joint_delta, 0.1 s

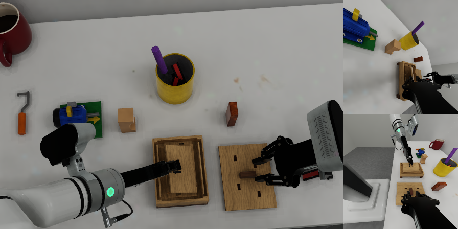R joints 27 93 61 53 100 -63 -283, 294 -149 47, 2 64 -77, 100 -3 0, 26. L joints -36 -92 -11 -77 -77 -7 131, 308 19 63, 32 -69 -65, 0 -68 73, 17. Camera 101 35 795, 39 -4 -92, -9 -100 0

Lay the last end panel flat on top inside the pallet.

R500500500500500500500501 L499501490500524505487501
